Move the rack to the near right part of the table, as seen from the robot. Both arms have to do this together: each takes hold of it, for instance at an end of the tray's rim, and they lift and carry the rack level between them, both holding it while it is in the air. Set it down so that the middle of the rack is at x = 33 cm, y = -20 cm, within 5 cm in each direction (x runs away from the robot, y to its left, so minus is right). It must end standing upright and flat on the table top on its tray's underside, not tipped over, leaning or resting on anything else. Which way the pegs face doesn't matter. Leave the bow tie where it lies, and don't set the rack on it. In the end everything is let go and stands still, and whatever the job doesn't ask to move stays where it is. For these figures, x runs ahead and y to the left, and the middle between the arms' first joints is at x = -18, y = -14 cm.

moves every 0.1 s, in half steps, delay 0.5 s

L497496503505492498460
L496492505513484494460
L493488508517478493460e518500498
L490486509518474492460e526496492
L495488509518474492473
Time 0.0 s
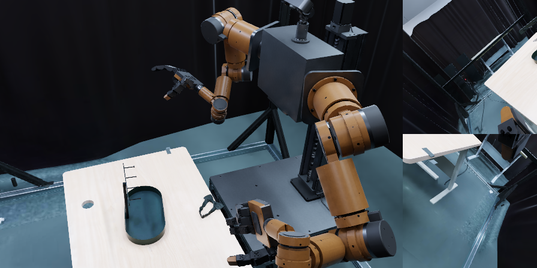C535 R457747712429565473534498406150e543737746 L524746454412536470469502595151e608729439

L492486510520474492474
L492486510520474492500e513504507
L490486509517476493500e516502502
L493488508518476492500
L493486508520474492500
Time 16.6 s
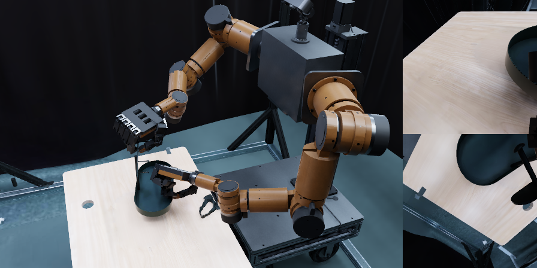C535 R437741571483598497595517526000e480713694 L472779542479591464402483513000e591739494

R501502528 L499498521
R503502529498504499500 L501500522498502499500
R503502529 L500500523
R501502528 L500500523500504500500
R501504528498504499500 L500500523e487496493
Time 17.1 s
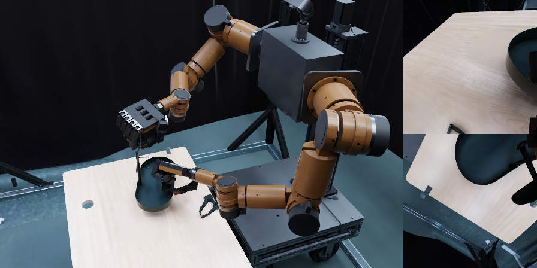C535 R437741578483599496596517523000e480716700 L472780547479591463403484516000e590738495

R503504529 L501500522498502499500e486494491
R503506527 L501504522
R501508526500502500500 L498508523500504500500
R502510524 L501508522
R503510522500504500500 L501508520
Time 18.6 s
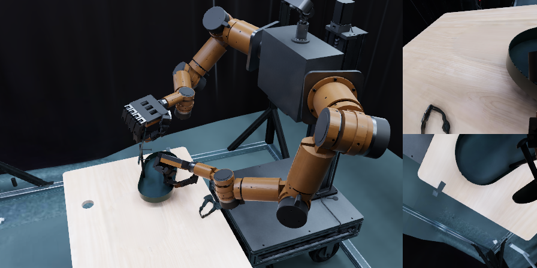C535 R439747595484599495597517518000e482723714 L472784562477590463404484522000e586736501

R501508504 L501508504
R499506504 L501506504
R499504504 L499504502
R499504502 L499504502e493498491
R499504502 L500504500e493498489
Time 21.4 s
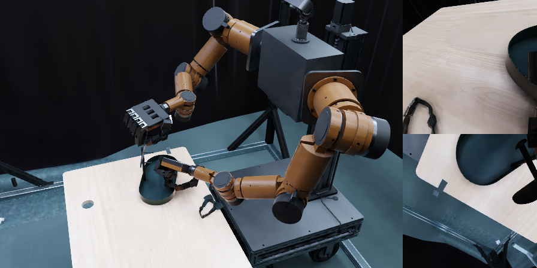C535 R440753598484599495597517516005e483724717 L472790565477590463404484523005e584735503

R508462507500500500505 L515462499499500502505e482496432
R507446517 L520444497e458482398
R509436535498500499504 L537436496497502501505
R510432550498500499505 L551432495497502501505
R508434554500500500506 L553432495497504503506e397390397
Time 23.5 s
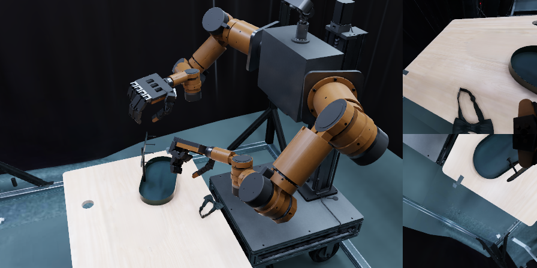C535 R444728612483598496597517516056e480722726 L488766564476590464404484523056e561714466

done
